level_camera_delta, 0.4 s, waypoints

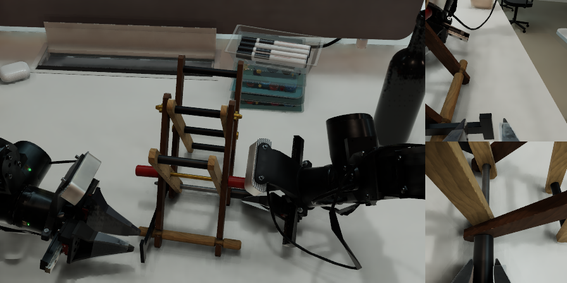R 59 603 512, -78 54 33, 16 -34 93, 16. L -114 562 402, 96 22 -19, -16 -15 -98, 24. Camera 625, 0 69 72, 100 0 0

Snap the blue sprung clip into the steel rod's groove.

R500500500500500500484 L482499504497499502501
